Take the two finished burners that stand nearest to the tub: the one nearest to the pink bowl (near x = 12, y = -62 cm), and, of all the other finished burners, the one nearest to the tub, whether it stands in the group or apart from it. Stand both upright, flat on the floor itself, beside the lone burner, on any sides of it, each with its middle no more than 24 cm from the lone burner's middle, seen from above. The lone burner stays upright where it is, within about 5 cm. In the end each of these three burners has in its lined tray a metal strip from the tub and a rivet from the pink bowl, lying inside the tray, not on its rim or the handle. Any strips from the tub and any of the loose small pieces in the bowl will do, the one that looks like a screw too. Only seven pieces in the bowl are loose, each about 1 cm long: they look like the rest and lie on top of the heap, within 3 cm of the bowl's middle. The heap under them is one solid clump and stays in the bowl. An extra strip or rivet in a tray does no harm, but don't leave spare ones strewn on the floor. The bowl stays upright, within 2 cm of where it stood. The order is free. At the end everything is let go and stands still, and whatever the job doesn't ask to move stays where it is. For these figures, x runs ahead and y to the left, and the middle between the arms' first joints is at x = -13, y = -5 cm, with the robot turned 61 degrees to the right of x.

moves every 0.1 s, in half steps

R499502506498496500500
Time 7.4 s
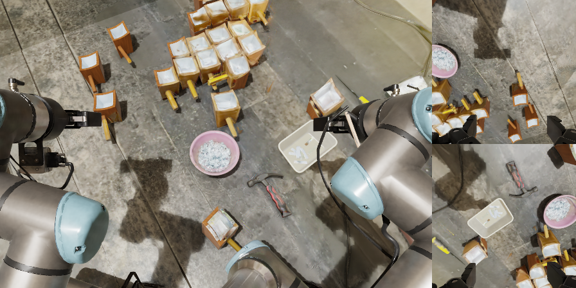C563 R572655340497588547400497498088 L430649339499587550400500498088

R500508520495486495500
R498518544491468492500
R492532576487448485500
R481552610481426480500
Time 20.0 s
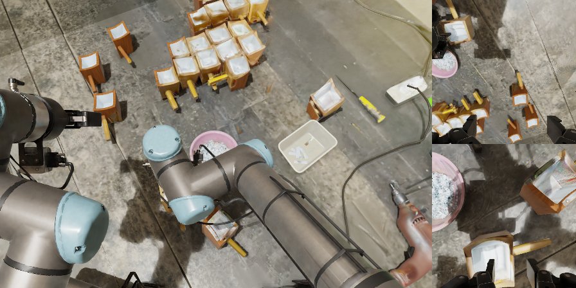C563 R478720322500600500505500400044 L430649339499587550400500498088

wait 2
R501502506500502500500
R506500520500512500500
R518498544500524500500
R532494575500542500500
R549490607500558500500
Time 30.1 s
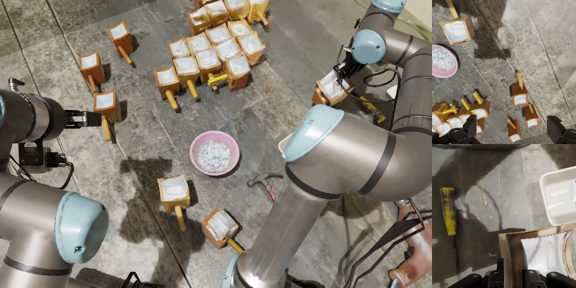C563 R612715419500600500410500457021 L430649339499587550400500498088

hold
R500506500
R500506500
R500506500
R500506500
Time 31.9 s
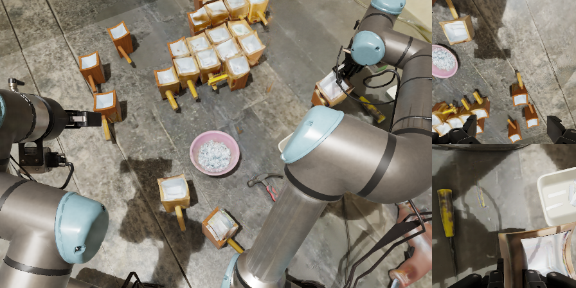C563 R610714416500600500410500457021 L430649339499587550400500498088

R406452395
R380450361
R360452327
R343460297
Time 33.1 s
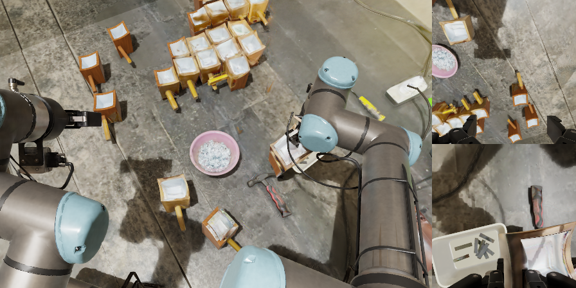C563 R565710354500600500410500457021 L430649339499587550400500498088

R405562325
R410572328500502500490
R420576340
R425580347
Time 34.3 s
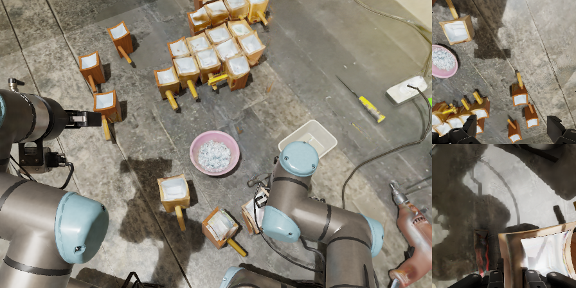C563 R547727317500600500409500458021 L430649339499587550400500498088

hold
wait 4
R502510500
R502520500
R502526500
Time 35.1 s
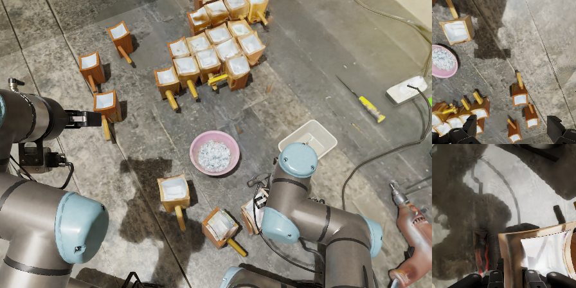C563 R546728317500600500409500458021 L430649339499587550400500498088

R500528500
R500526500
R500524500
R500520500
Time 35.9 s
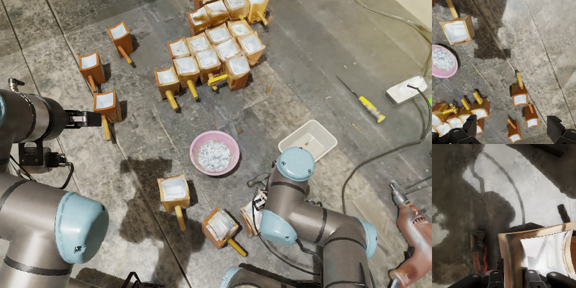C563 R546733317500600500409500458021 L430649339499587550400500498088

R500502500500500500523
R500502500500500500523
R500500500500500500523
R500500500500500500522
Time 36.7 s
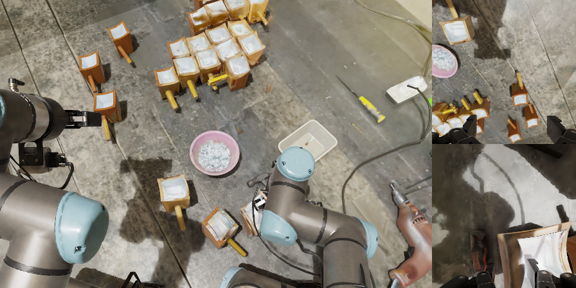C563 R546731316500600500409500458044 L430649339499587550400500498088

R502414502500500500480
R502430502500500500480
R502450500
R502470500500500500488
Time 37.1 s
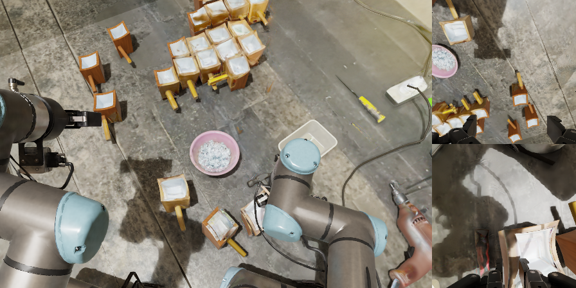C563 R546723317500600500409500458024 L430649339499587550400500498088

R500484500
R502492500
R500494500
R502496500
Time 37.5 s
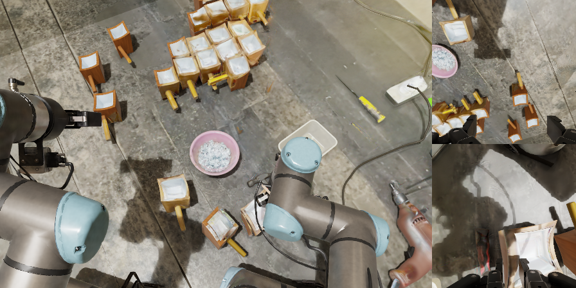C563 R546722317500600500409500458024 L430649339499587550400500498088

R500498500
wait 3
R504500509500502500500
R516500534500510500500
R534498569500520500500
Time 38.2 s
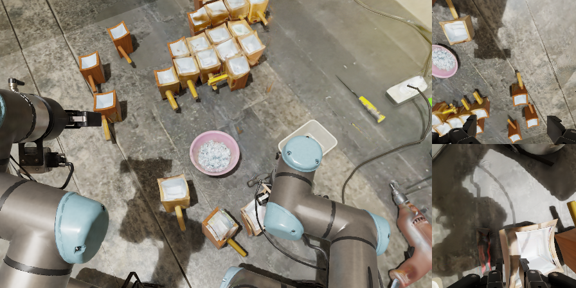C563 R547721318500600500409500459024 L430649339499587550400500498088

R556502612500534500500
R577510653500546500500
R597526685500556500500
R613548707500562500500
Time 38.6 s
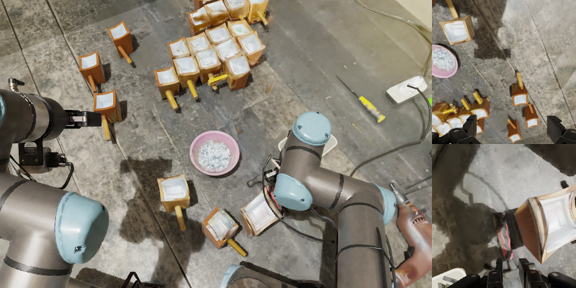C563 R555722334500600500403500475024 L430649339499587550400500498088

R624570713500564500500
R597562663500550500500
R597576655500548500500
R592584640500544500500
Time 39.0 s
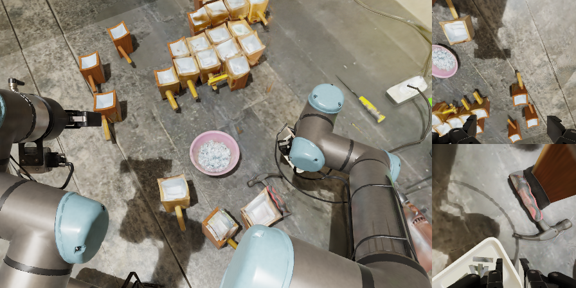C563 R568729356500600500400500498024 L430649339499587550400500498088

R586586626500540500500
R570574601500534500500
R548554568500522500500
R529534540500514500500
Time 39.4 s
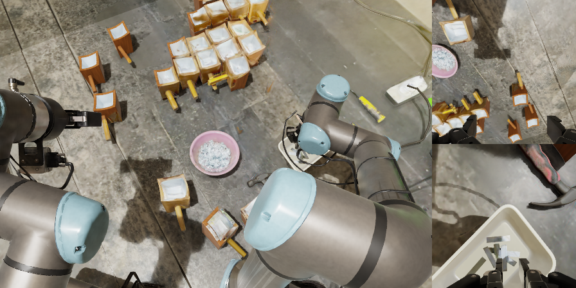C563 R577738369500600500401500512024 L430649339499587550400500498088

R515520519500508500500
R508510510
R503506505
R502502502
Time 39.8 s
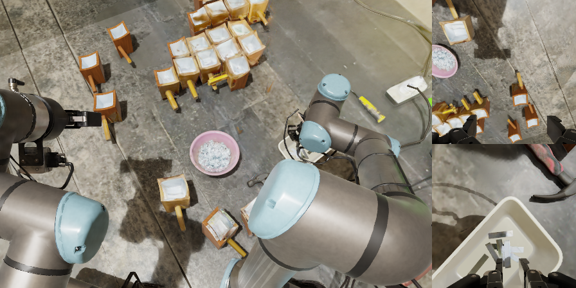C563 R578740371500600500401500515024 L430649339499587550400500498088

hold
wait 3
R502528502500496500500
R503580505500492500500
R503606505500490500500
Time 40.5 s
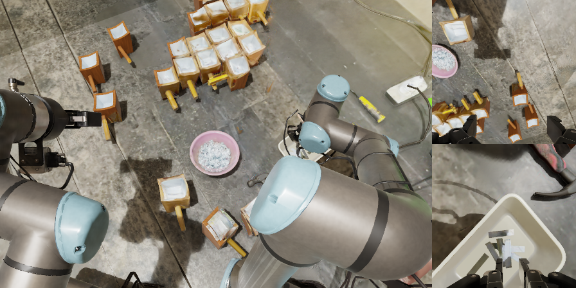C563 R578743372500600500401500514024 L430649339499587550400500498088

R502596502500492500500
R500568500
R500540498
R500520498
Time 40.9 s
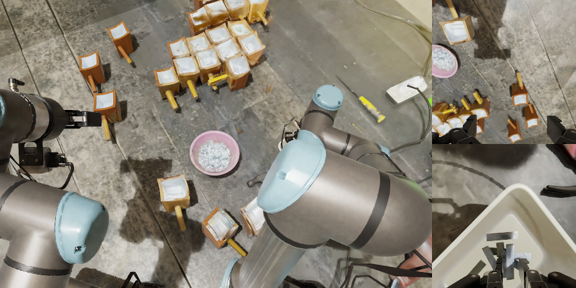C563 R579752372500600501401500511024 L430649339499587550400500498088

R498510498
R498506498
R498504498
hold
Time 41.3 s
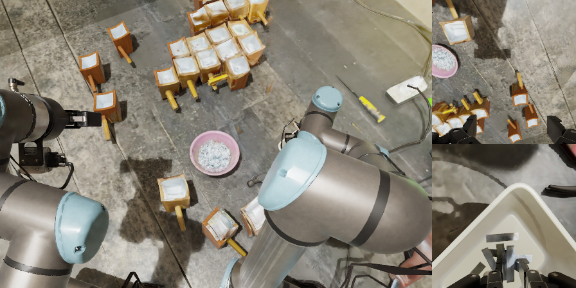C563 R579753372500600500401500511024 L430649339499587550400500498088

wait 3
R500500500
R500502500
hold
R500504500
R500506500
R500508500
R500508500
R500506500
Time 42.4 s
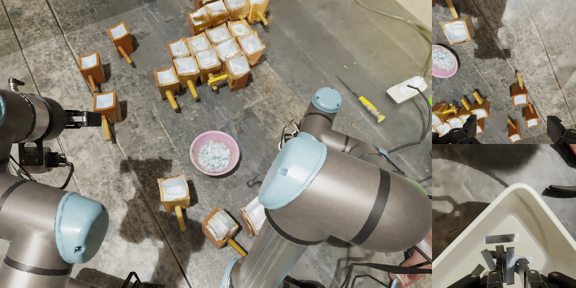C563 R578754371500600500401500511024 L430649339499587550400500498088

R500506500
R500508500
R500506500
R500500500
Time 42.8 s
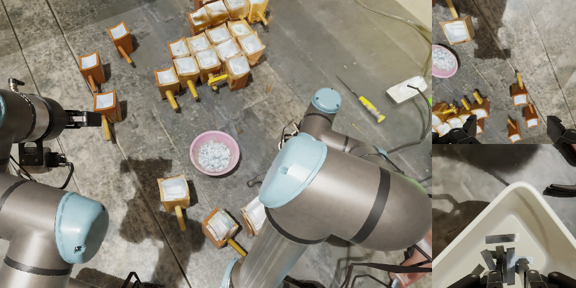C563 R579755372500600501401500511024 L430649339499587550400500498088

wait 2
R500496500
R500494500
R500492500
R502490502
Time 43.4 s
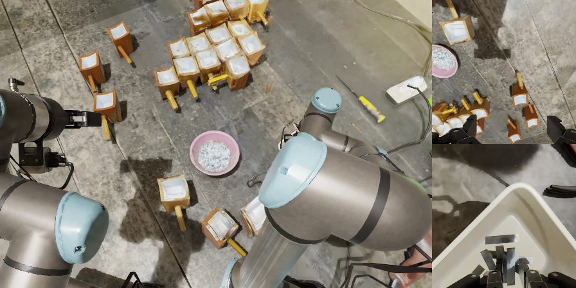C563 R578755371500600500401500511024 L430649339499587550400500498088

R502490502
R502492502
R502494502
R502496502
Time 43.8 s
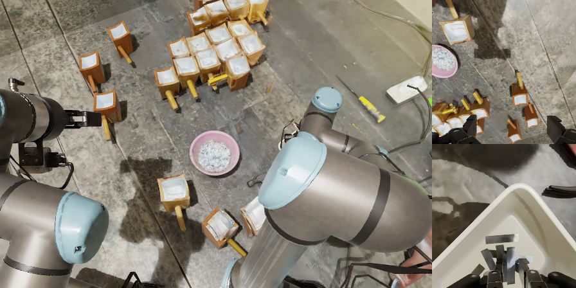C563 R578754372500600500401500511024 L430649339499587550400500498088

R502498502
R500502502
R500506500
R500506500
R500506500
R498506498
R498506498
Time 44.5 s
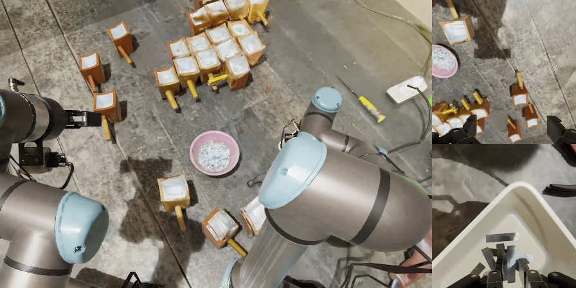C563 R579754372500600501401500511024 L430649339499587550400500498088

R498504498
hold
hold
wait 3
R500500500500500500491
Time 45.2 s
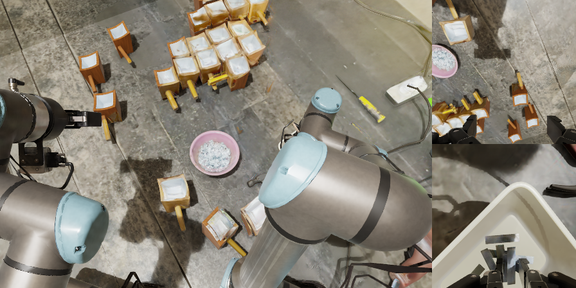C563 R578755372500600500401500511024 L430649339499587550400500498088

R500500500500500500491
R500500500500500500486
R500500500500500500486
R500500500500500500485
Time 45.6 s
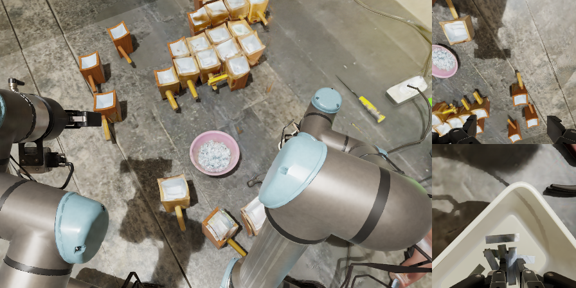C563 R579755372500600501401500511015 L430649339499587550400500498088

R500500500498500500490
R500500500498500500485
R500500500498500500486
R498500500500500500487
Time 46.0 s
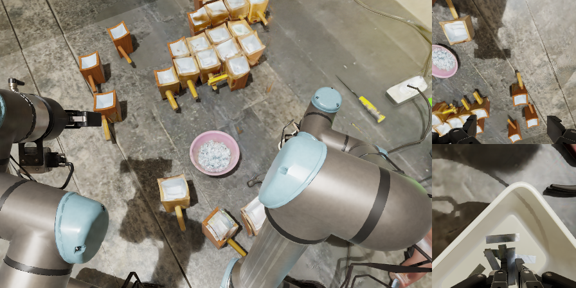C563 R579755372500600500401500511012 L430649339499587550400500498088

R498500500500500500488
R498492500500500500489
R500482500500500500491
R500474500500500500491
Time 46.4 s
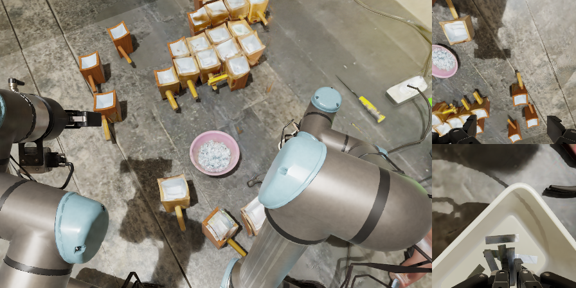C563 R578754371500600500401500511010 L430649339499587550400500498088

R500466500500500500491
R502448502
R502436502
R502418502
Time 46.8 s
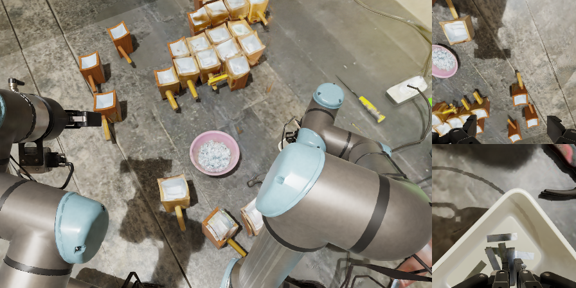C563 R578749371500600499401500511010 L430649339499587550400500498088

R502406502
R502424502
R502444502
R502466502
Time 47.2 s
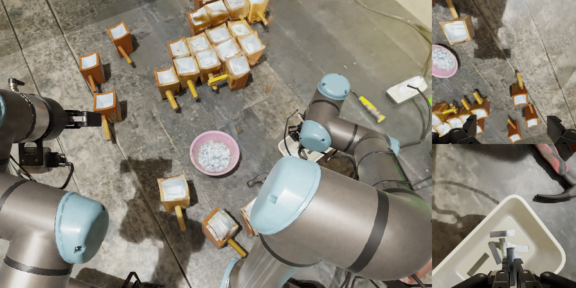C563 R578740371500600499401500511010 L430649339499587550400500498088

R502480502
R502490502
R502494502
R502496502
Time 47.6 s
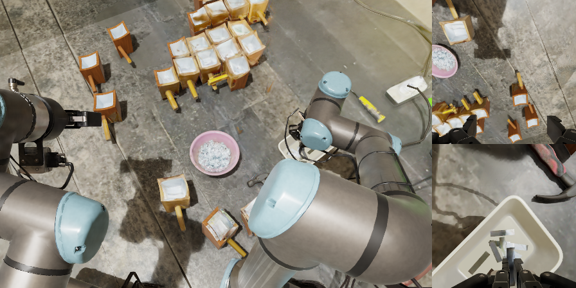C563 R578739371500600500401500511010 L430649339499587550400500498088

hold
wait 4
R487498502500496500491
R453492503500486500491
R400484503500472500491
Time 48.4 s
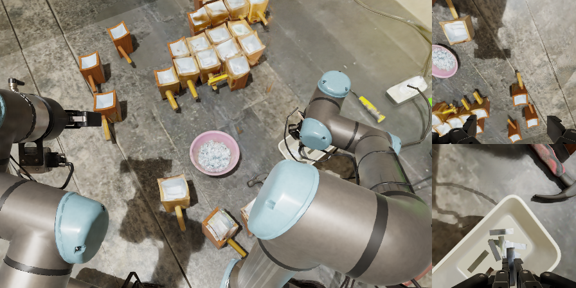C563 R577738372500600500400500509010 L430649339499587550400500498088

R335474499500454500491
R272464487500434500491
R219454467500418500491
R270464467500432500491
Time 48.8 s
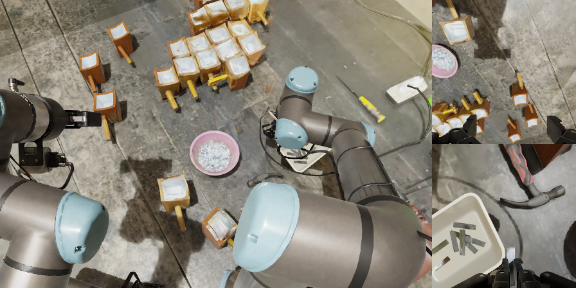C563 R553734371500600500401500485010 L430649339499587550400500498088

R244458441500424500491
R228456412500416500491
R281464422498432500491
R262460394498424500491
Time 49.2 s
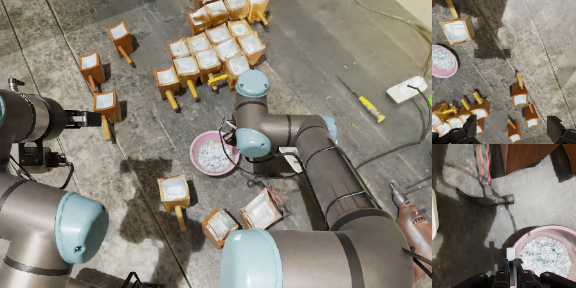C563 R523729364500600501411500455010 L430649339499587550400500498088

R257458366498418500491
R308466388500434500491
R304462365500428500491
R315464351500428500491
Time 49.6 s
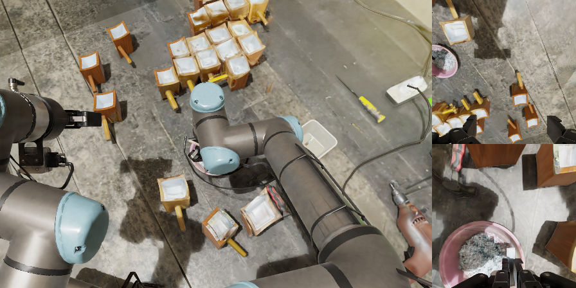C563 R497724350500600500428500431010 L430649339499587550400500498088

R324464342498428500491
R348468349498436500491
R385476376498450500491
R427484415500466500491
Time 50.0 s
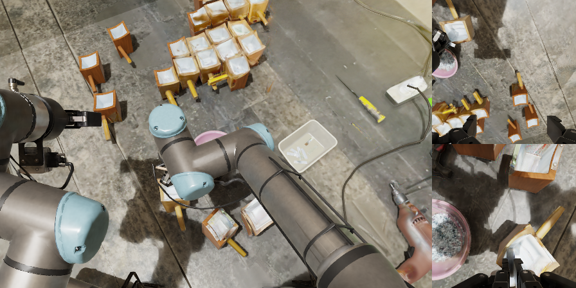C563 R479720333500600500449500414010 L430649339499587550400500498088

R457492449500480500491
R479496472500490500491
R489500484
R496500491
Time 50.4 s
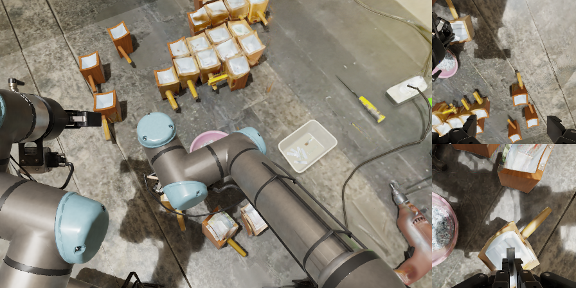C563 R475719329500600500454500411010 L430649339499587550400500498088

R497502493
R499502496
hold
hold
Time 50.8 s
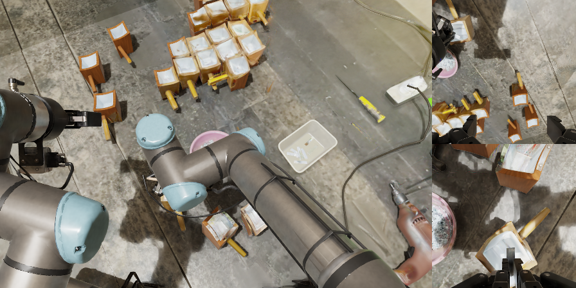C563 R474719328500600500455500411010 L430649339499587550400500498088

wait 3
R502510502
R502520502
R502530502
R502536502
R502540502
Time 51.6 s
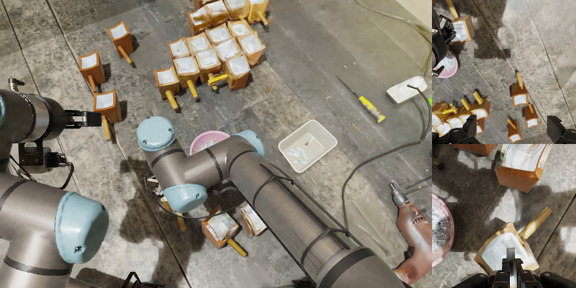C563 R475722328500600500454500411010 L430649339499587550400500498088

R502542502
R502542502
R502544502
R500544502
